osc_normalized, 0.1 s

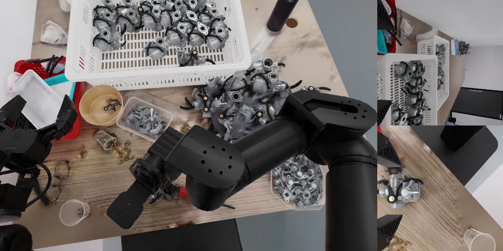R 226 23 116, -16 21 -96, 71 70 4, 80. L 478 228 251, 95 -16 -27, -16 -99 1, 108. Camera 198 -71 728, 28 -5 -96, -17 -99 0

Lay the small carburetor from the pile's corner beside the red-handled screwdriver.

[0.004, -0.014, 0.049, -0.004, 0.005, 0.000, -0.49, 0.000, 0.000, 0.000, 0.000, 0.000, 0.000, -1.00]
